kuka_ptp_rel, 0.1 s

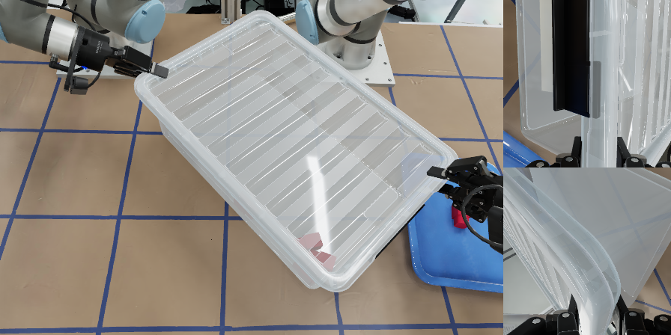R joints 61 -112 137 -71 -39 -24, 297 -151 208, -2 89 -45, -47 -40 -78, 33. L joints -66 -129 -60 -132 76 78, 550 400 205, -60 -52 -61, -46 -41 79, 32. Camera 873 0 805, -50 6 -87, 2 100 6

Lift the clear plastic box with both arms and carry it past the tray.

R: PTP_REL {A1 0.00, A2 -0.43, A3 -0.75, A4 1.18, A5 0.00, A6 0.00}
R: GRIP(0.1)
L: PTP_REL {A1 -0.01, A2 0.10, A3 0.75, A4 -0.84, A5 -0.01, A6 -0.01}
L: GRIP(0.0)
